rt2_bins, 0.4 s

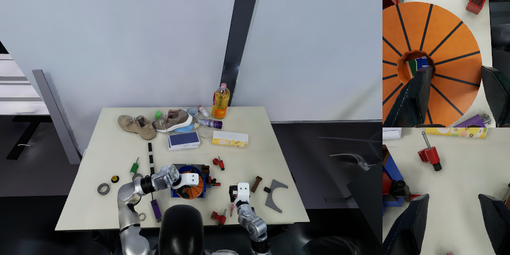R 317 -226 128, 89 9 -45, 10 -100 0, 49. L 270 -6 147, -2 -48 -88, -100 -4 4, 48. Camera -84 -17 987, 66 2 -75, 7 -100 3

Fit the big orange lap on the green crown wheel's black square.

0 128 128 128 128 128 128 107 147 127 122 128 128 144 248
